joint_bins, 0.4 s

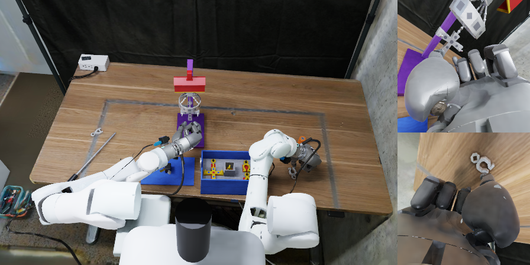R joints -51 13 4 -99 -134 -54 71, 448 -377 42, 13 0 -99, -10 100 -1, 38, tips 9 -136 240, 13 -187 243, 17 -136 140, 37 -141 133, 51 -143 120. L joints 45 60 51 -118 158 -1 -3, 536 93 155, 100 9 0, 9 -100 -1, 26, tips -36 145 237, -34 178 238, -8 145 143, 13 145 141, 30 153 122. Camera -339 -14 1292, 59 5 -81, 9 -100 1

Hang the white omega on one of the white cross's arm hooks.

125 139 127 127 117 127 129 107 128 128 128 128 128 128 128 128 128 128 128 128 128 128 128 128 128 128 128 128 128 128 76 128 128 128 128 128 128 128 128 128 128 128 128 128 128 128
